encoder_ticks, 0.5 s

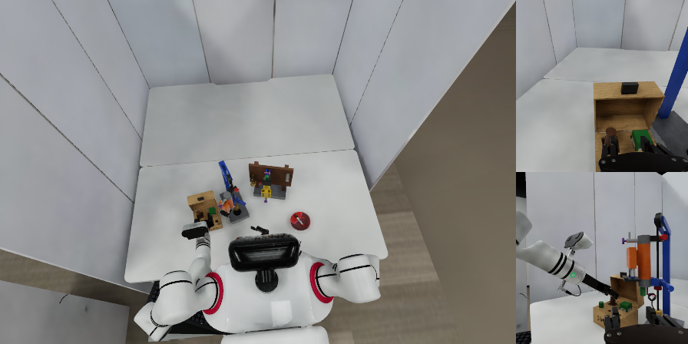R joints 6 108 -162 -58 -155 55 178, 261 38 149, 53 85 0, 85 -53 0, 45. L joints 12 -106 138 103 47 -47 -81, 374 247 106, 84 10 -54, 12 -99 1, 40. Camera -112 20 1326, 49 -3 -87, -10 -100 -2
2116,3276,209,1388,281,2669,4076,45,2184,837,3621,3222,2579,1518,1127,40

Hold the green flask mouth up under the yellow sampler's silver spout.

2116,3276,209,1388,281,2669,4076,46,2176,714,3639,3139,2664,1475,1109,42
